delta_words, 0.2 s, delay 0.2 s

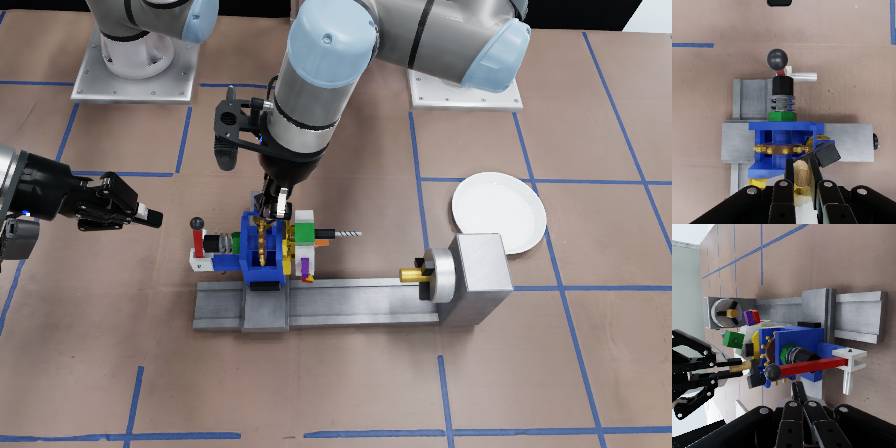R -223 585 331, 82 58 4, -58 82 -3, 0. L -65 587 357, -26 96 -2, -4 1 100, 15. Camera 792, 5 87 49, 100 -5 0

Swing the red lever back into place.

R right 0 tipaway 0 L left 11 down 1 near 3 tipaway 0 close 15
